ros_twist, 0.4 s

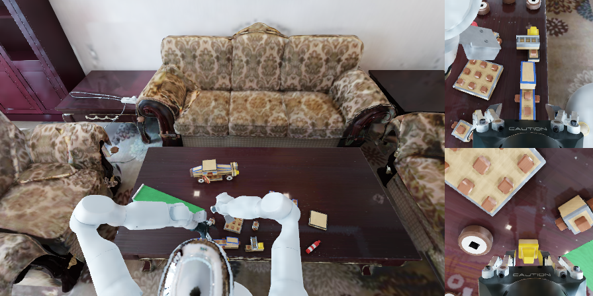R 634 37 17, 44 25 -86, -49 87 0, 38. L 417 19 104, 5 -52 -85, -100 -7 -2, 74. Camera -81 -59 1262, 70 4 -71, 3 -100 -3

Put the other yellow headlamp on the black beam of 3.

right_twist: {linear: {x: 0.001, y: -0.001, z: 0.001}, angular: {x: -0.01, y: 0.00, z: 0.00}}
right_gripper: {position: 0.000}
left_twist: {linear: {x: 0.000, y: 0.000, z: 0.000}, angular: {x: 0.00, y: 0.00, z: 0.00}}
left_gripper: {position: 0.075}
